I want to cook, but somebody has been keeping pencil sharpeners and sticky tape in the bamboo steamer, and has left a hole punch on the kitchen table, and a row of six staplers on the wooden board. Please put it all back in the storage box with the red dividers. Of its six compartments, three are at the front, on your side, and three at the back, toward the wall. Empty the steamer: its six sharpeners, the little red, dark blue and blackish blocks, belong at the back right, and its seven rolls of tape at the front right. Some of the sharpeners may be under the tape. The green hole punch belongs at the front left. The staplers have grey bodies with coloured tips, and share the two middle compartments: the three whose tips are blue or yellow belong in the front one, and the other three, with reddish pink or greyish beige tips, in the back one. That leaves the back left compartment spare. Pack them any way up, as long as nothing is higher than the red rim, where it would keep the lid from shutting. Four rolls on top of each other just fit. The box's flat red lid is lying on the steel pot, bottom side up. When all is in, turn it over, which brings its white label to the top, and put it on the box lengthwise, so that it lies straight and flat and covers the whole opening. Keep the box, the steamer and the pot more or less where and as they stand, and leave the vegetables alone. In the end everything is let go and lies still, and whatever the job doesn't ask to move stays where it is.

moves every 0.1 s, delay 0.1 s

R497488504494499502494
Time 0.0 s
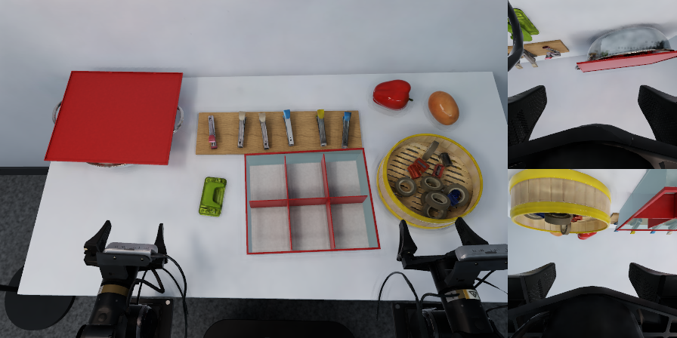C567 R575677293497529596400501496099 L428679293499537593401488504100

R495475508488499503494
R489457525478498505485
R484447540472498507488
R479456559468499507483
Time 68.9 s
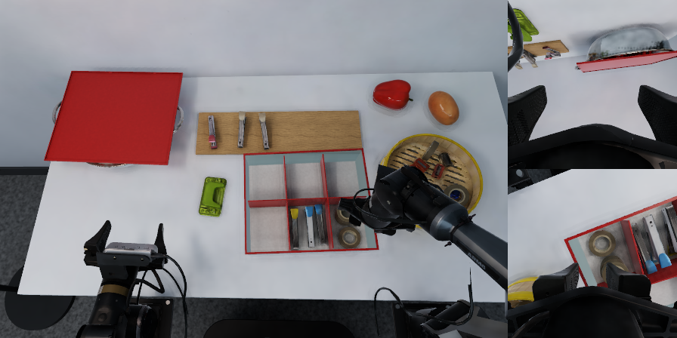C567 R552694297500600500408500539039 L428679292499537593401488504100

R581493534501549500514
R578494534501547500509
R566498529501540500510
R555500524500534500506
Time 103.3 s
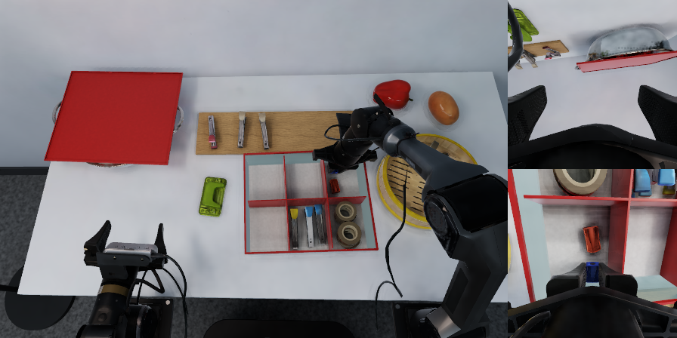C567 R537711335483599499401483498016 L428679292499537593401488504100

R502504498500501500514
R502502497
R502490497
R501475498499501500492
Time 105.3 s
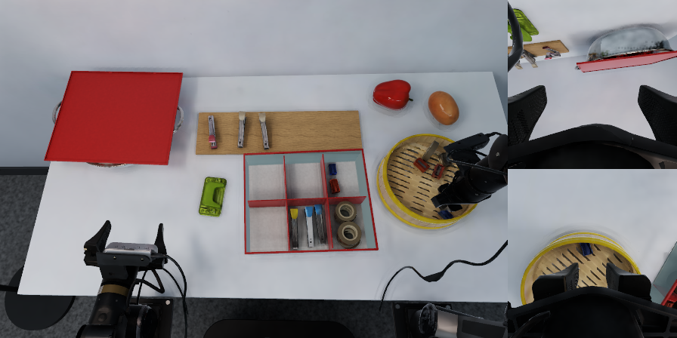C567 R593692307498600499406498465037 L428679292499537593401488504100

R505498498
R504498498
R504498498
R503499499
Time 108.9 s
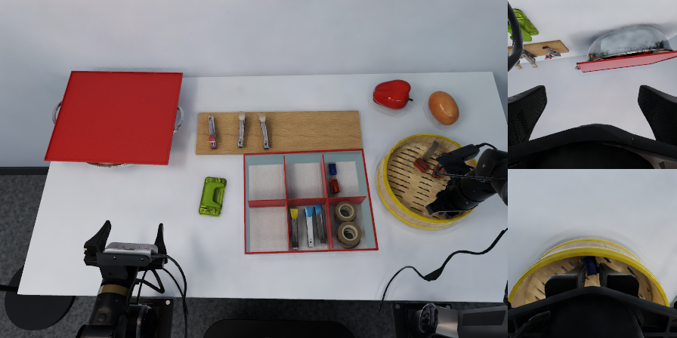C567 R595704308500600499406499465018 L428679292499537593401488504100

R456456524502511495490
R439473529502512494490
R427488533502513494490
R425495535502515494490
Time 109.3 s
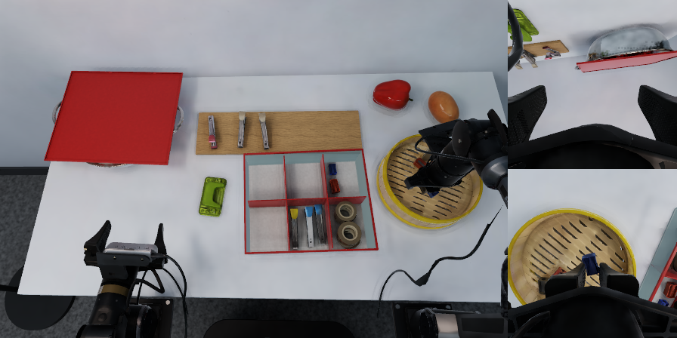C567 R580692317504600500403504475018 L428679292499537593401488504100

R428498533504515494490
R432498532506514495490
R444502527507512496490
R454506523508511498490
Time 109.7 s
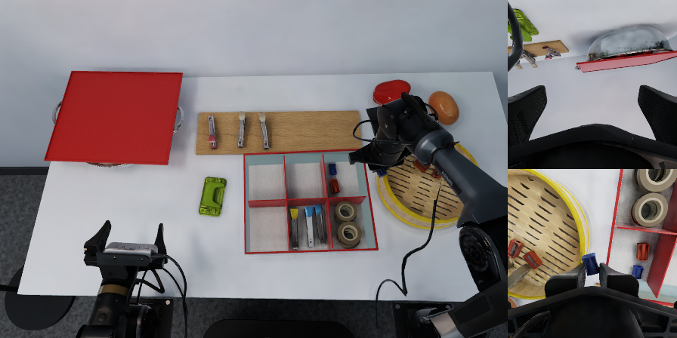C567 R556693329510599502401510489018 L428679292499537593401488504100

R469507515506508498490
R478505512504506499490
R487500509503502499490
R493497506503501500490
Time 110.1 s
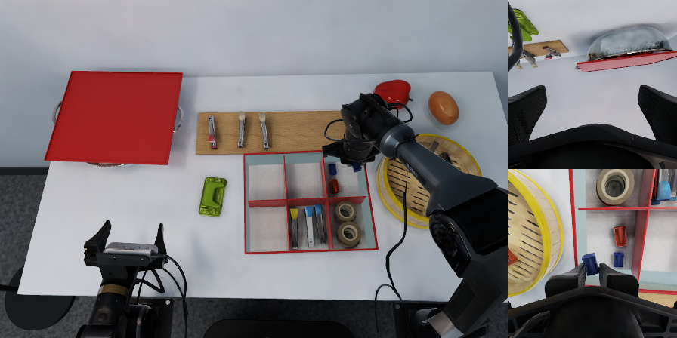C567 R546697334513599504401513499018 L428679292499537593401488504100

R496496503
R497495503
R498495502
R498495502
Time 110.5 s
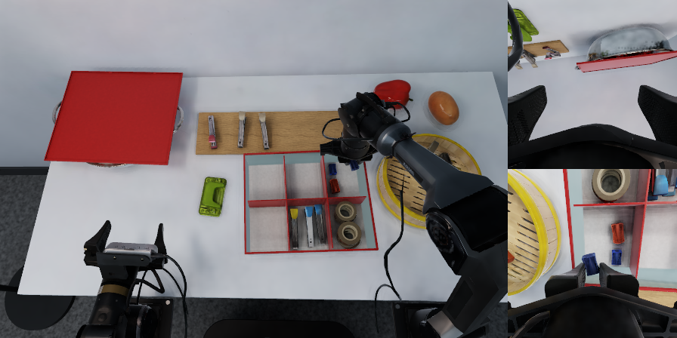C567 R546697334513599504401513500018 L428679292499537593401488504100

R498495502
R499496502
R499496502
R499497501
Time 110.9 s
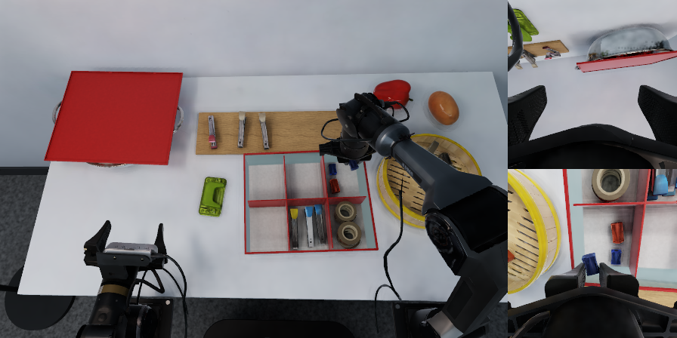C567 R545697334514599505401514500018 L428679292499537593401488504100

R499497501
hold
hold
hold
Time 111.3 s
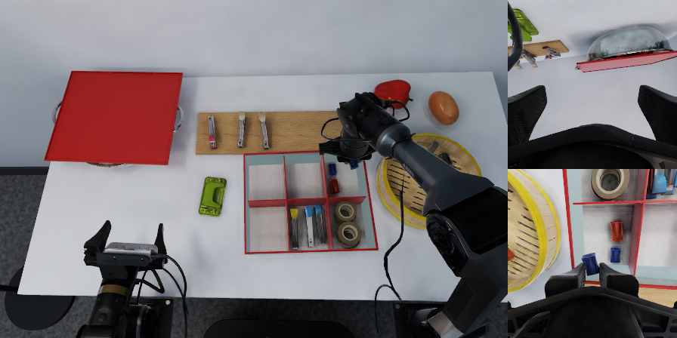C567 R545696335513599506401513500018 L428679292499537593401488504100

hold
R501512500496499498490
R501523499493499497490
R502537498493499497490
R504547496494500497490
R504543496497500498490
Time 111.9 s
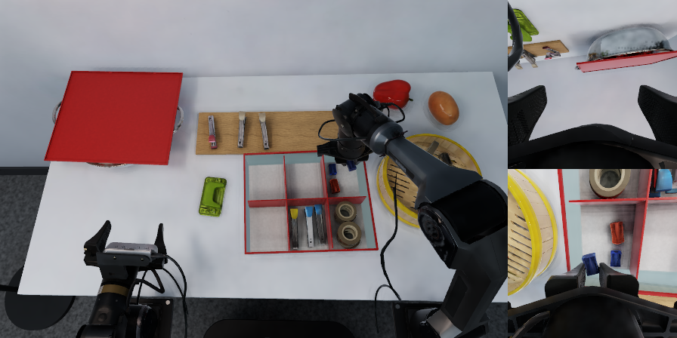C567 R545702335515599503401515499018 L428679292499537593401488504100

R504538495497500499490
R504525495498500499506
R504515495
R504509494497500499514
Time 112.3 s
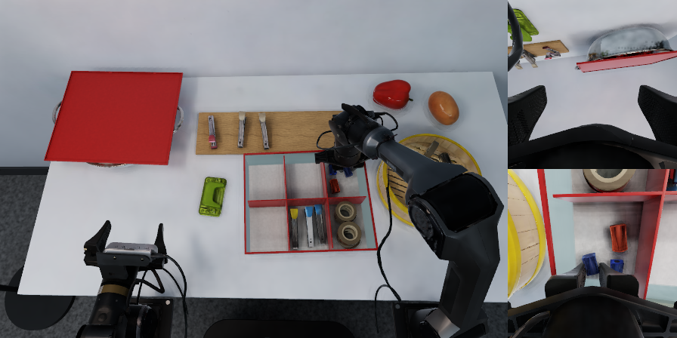C567 R545711336515599503401515498018 L428679292499537593401488504100

R504508494497500499505
R504494494497500498500
R504480494497501498500
R508457495501505502500
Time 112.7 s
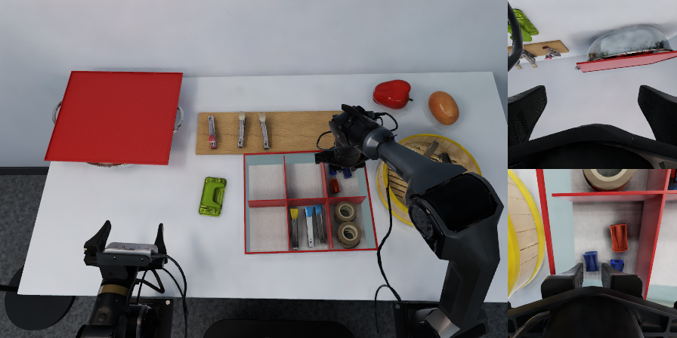C567 R545710335515599502401515498024 L428679292499537593401488504100

R512438497507510506500
R538450496505515507500
R563471494500518506500
R582492489494520505505
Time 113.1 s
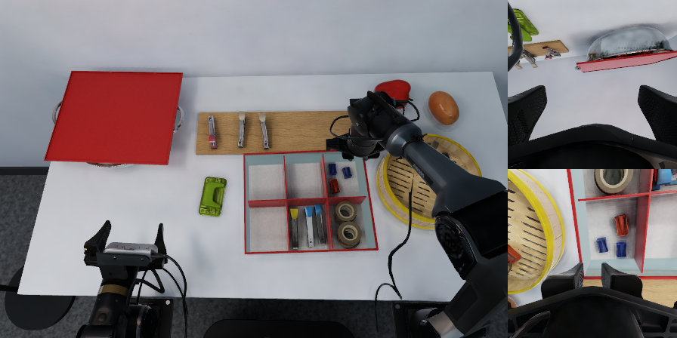C567 R551694336511599509401510509024 L428679292499537593401488504100

R587502486491520506505
R580502486494519507505
R574502487497517507500
R560501488498514506500
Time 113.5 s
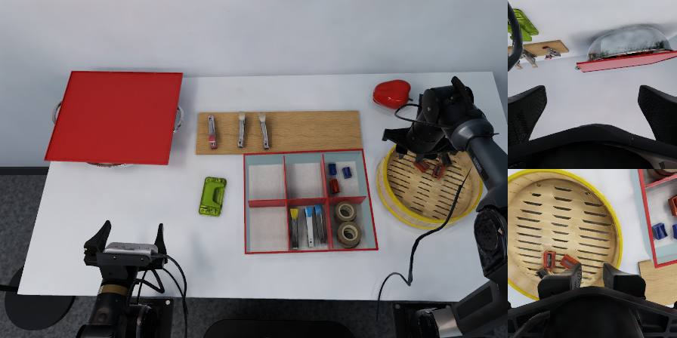C567 R580692333506600502405505532029 L428679292499537593401488504100

R549501491499512506500
R533501493499508505500
R522501495499505504500
R510501497500503503500
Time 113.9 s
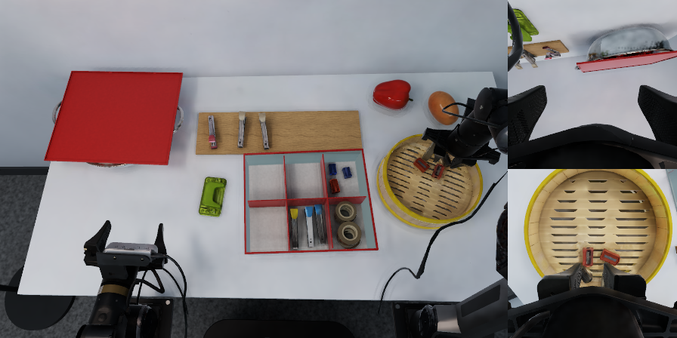C567 R596692331502600501410502544030 L428679292499537593401488504100

R504501499
hold
hold
R499501498
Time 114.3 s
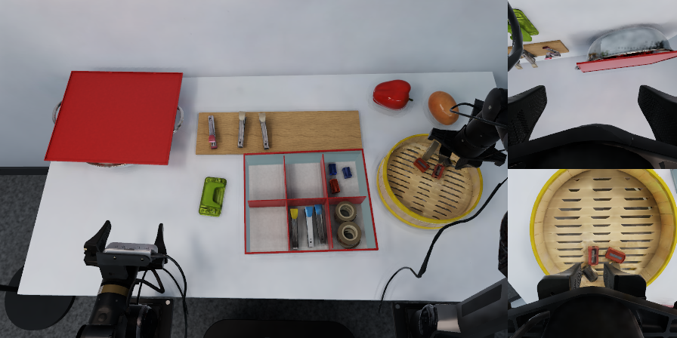C567 R598692330501600501411501546030 L428679292499537593401488504100

R500501498
hold
hold
hold
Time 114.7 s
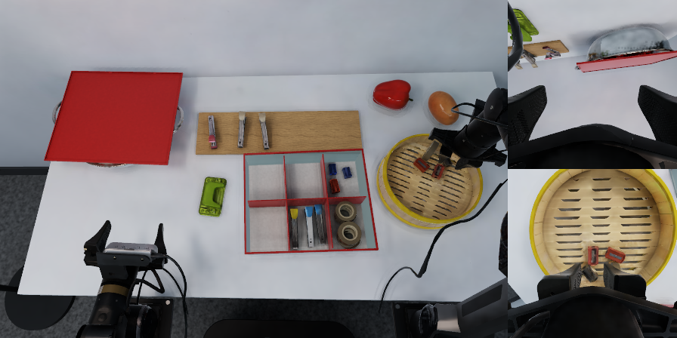C567 R598692330500600501411500546030 L428679292499537593401488504100

hold
hold
R499512499
R499524499
R499534499
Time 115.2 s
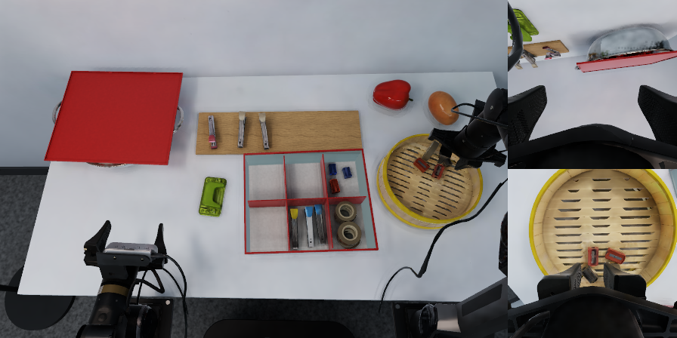C567 R598694330500600501411500546030 L428679292499537593401488504100

R499539500
R500532501
R500525501
R499515501
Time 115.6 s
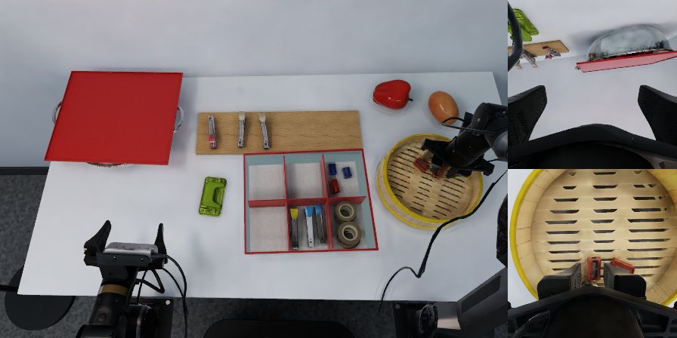C567 R598704329500600500411500546030 L428679292499537593401488504100

R499510500
R499506500
R499504500
R499503499499500500494
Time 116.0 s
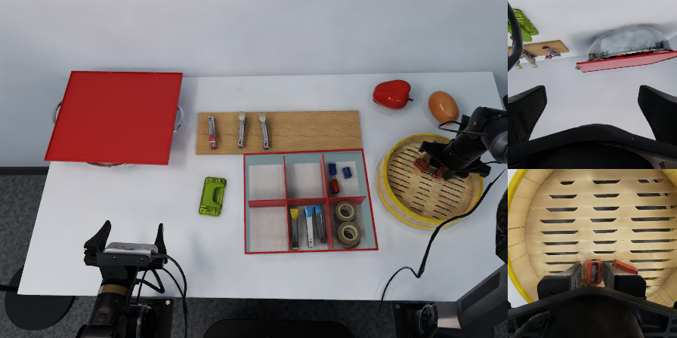C567 R598707330500600500411500546030 L428679292499537593401488504100

R499502499499500500494
R499501499500500500481
R499500500500500500483
R499500500500500500482
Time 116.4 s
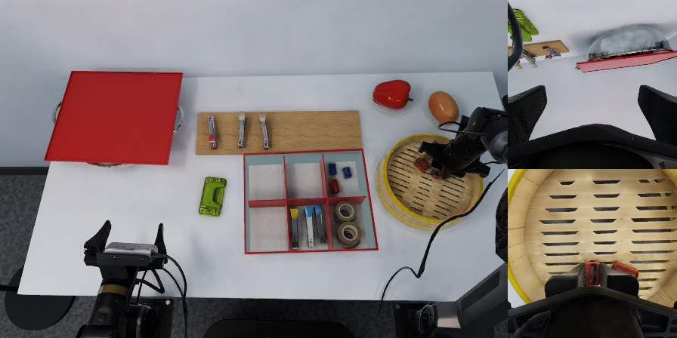C567 R598708330500600500411500546018 L428679292499537593401488504100

R499500499500500500482
R499500500500500500482
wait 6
R500485500
R500470500
R496445500504496498490
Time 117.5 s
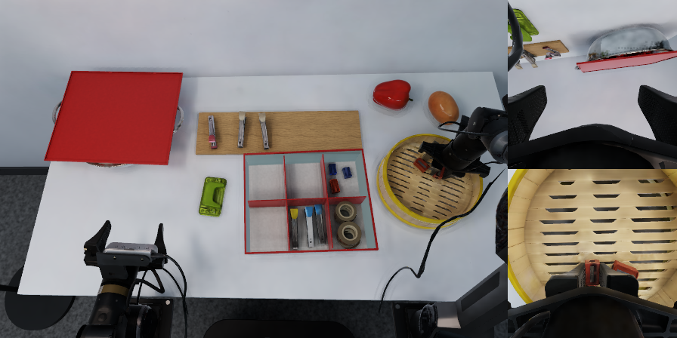C567 R598706329500600499411500546018 L428679292499537593401488504100

R493427501509492495490
R464442495507487494490
R438465489504483494490
R420486484500481494490
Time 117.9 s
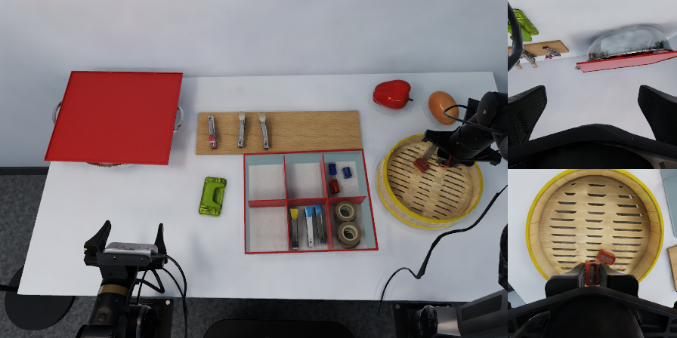C567 R590688329503600507407500538018 L428679292499537593401488504100

R415496479498481493490
R420500479498482493490
R424502481499482493490
R442513485498485493490
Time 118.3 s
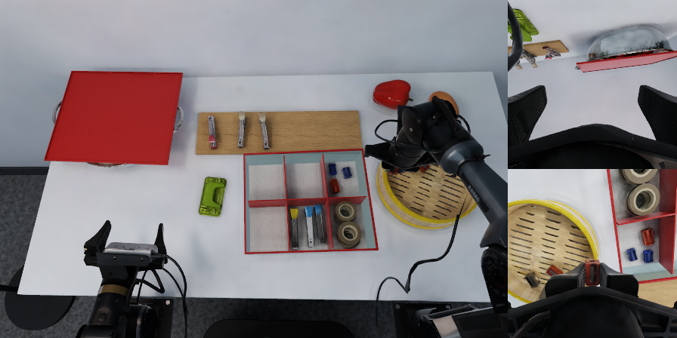C567 R561687324507600506401506515018 L428679292499537593401488504100

R457525489496487493490
R474525495495491493490
R483520498495494494490
R491510502498497496490
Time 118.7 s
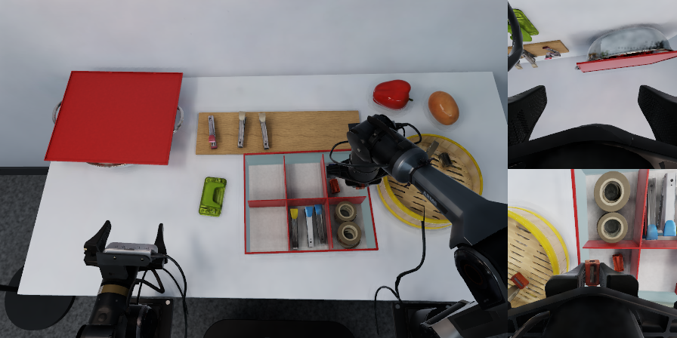C567 R547694319513599501401513500018 L428679292499537593401488504100

R496502505
R499499505
R500498505
R500498505
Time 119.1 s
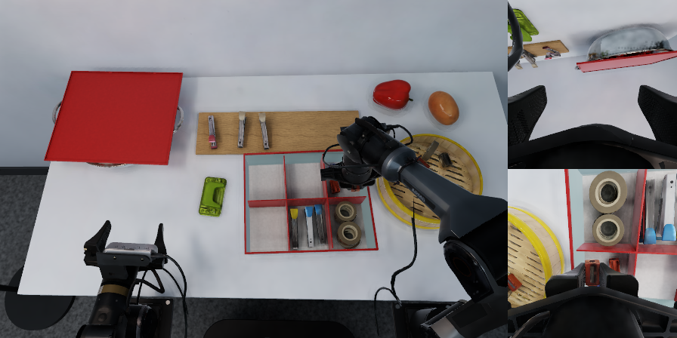C567 R545696319515599499401515499018 L428679292499537593401488504100

R500498505
R500498504
R500499502
hold
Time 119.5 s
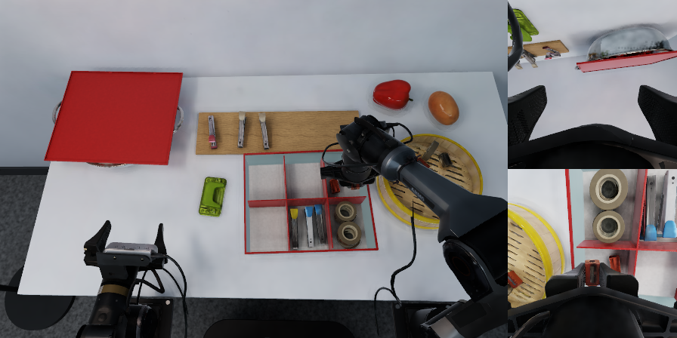C567 R545696320516599501401516498018 L428679292499537593401488504100

hold
hold
R500513499
R501526499
R502538499
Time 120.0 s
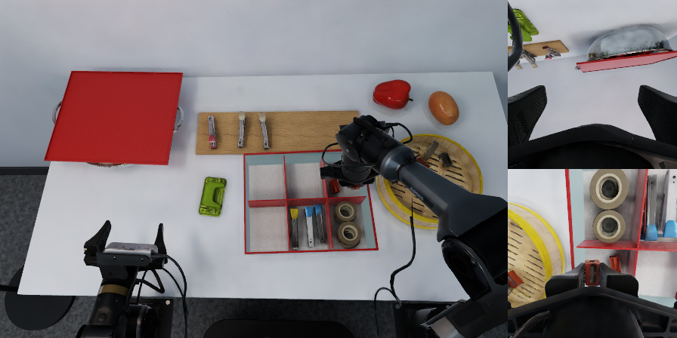C567 R545697320516599500401516498018 L428679292499537593401488504100

R502545498
R502538498
R502530498
R502518498500500500506
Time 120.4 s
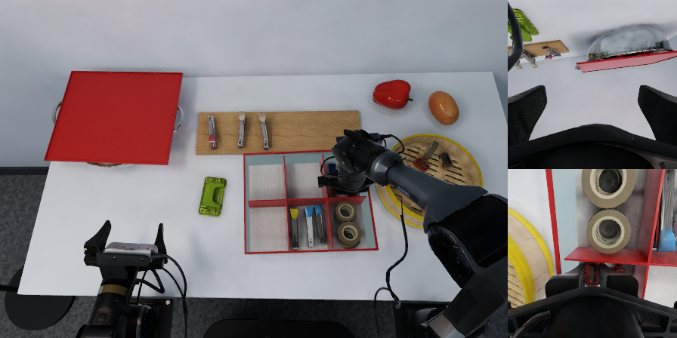C567 R545709320516599501401516498018 L428679292499537593401488504100

R503510498
R503504497499500500514
R503502497
R502487497
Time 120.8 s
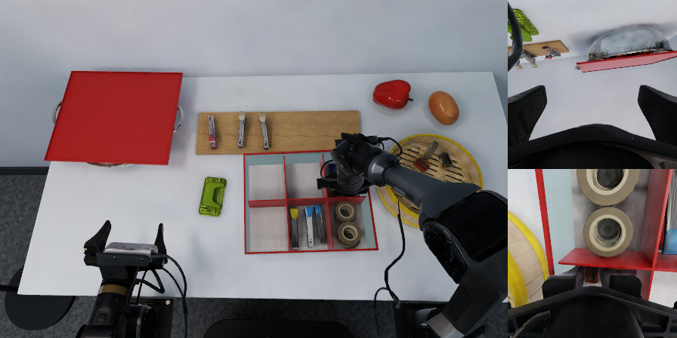C567 R545712320516599501401516498026 L428679292499537593401488504100

R502472497499500500492
R506451499502510503500
R509437502505520507504
R537451511504531508513
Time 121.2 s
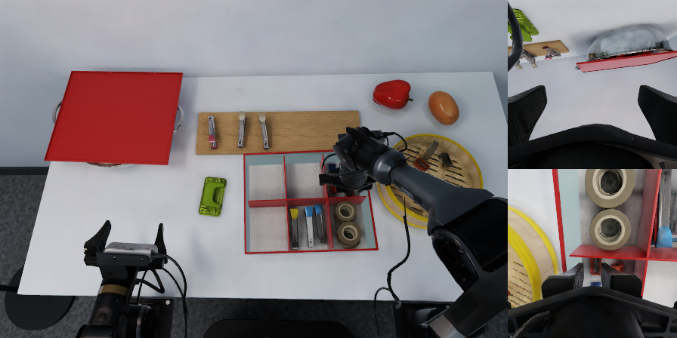C567 R546703320516599501401516502025 L428679292499537593401488504100

R564471519500538508510
R580489523499541509512
R580495524501540509509
R567498520502535508510
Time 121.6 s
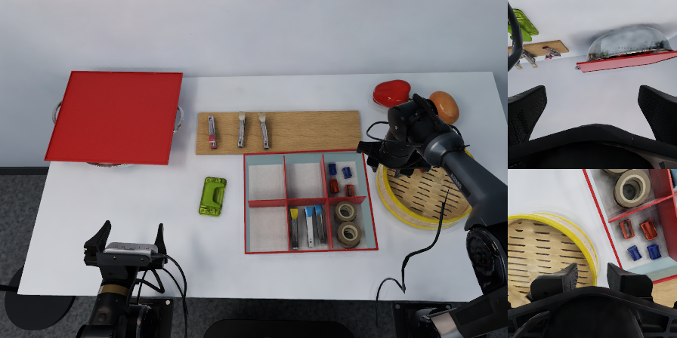C567 R570693328507600499412506547043 L428679292499537593401488504100

R555500518502529507506
R538501513502521506505
R526501509501515505500
R512500505501509504500
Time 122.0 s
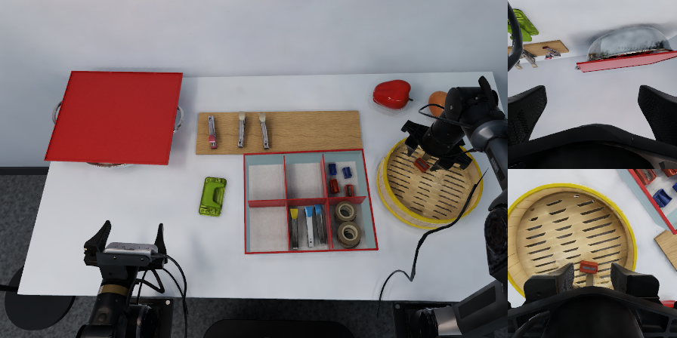C567 R585693332502600500427501569050 L428679292499537593401488504100

R505500502501505502500
hold
hold
hold
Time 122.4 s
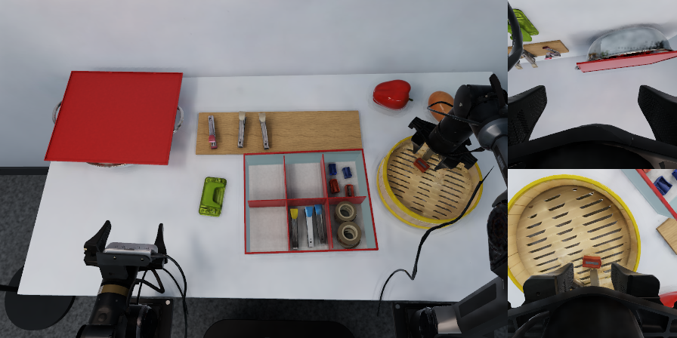C567 R586693333501600500430500571050 L428679292499537593401488504100

hold
R500511500
R500523500
R500534499499500501500
R500539499
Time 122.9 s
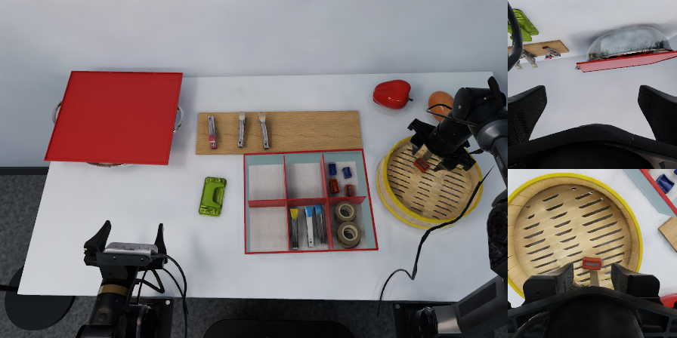C567 R587696333500600500430500572050 L428679292499537593401488504100

R500533499
R500525499
R500516499
R500510499
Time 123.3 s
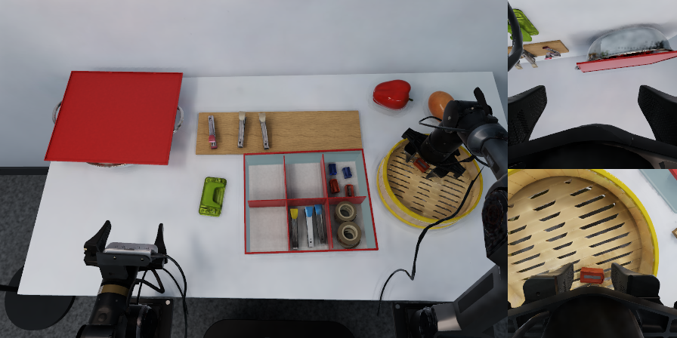C567 R586706333500600500431500572050 L428679292499537593401488504100

R500507498
R500505498
R500504497499500501491
R500504497499500501491
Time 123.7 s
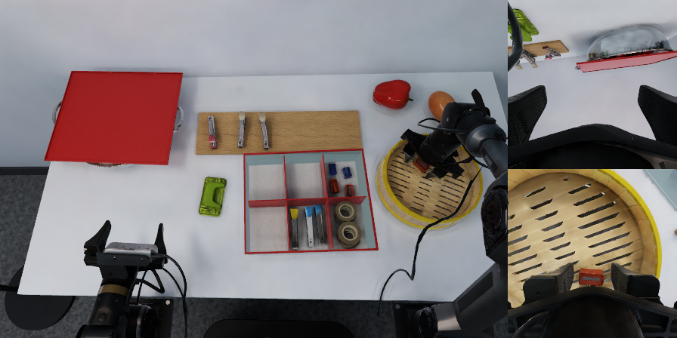C567 R586707333500600500431500572049 L428679292499537593401488504100

R500503497499500500476
R500502498500499500480
R500501499500499500467
R499501499500500500468
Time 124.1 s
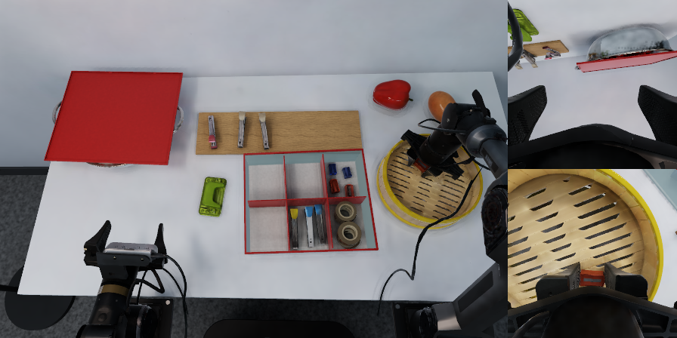C567 R586707333499600500431500572032 L428679292499537593401488504100

R500501499500500500469
R500501499500500500469
hold
hold
